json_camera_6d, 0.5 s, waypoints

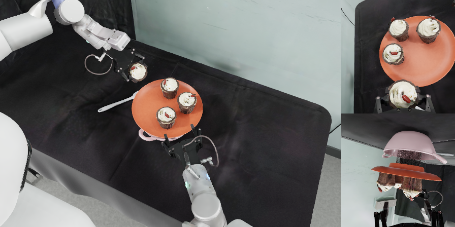R 26 58 774, -22 -60 77, -94 34 -1, 70. L -103 -131 886, 65 54 53, -54 83 -17, 50. Camera 871, 0 -54 -84
{"right": {"position": [0.026, 0.058, 0.774], "rotation": [0.255, 0.725, 0.640, -0.941, 0.339, -0.008], "gripper": 0.070}, "left": {"position": [-0.103, -0.131, 0.886], "rotation": [0.532, 0.174, -0.829, -0.537, 0.826, -0.171], "gripper": 0.050}}

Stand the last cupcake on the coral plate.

{"right": {"position": [0.045, 0.060, 0.767], "rotation": [0.362, 0.736, 0.572, -0.894, 0.447, -0.010], "gripper": 0.071}, "left": {"position": [-0.072, -0.070, 0.842], "rotation": [0.448, -0.357, -0.819, -0.212, 0.848, -0.486], "gripper": 0.037}}
